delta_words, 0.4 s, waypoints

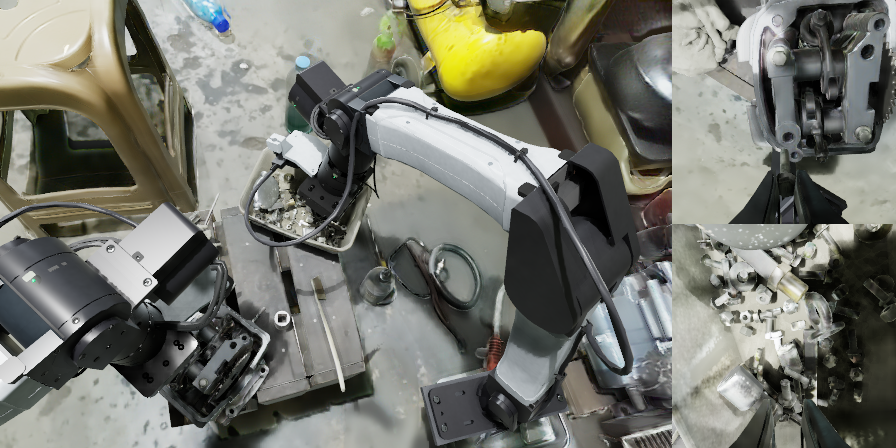R 49 655 278, -17 98 -11, 55 19 82, 16. L -137 555 65, 2 100 1, 77 -1 -64, 10. Camera 716, 10 93 36, 99 -11 0

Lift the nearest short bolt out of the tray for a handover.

R away 1 tipaway 1 open 1 L right 2 down 6 near 2 tipnear 1 cw 1 tipleft 1 close 10
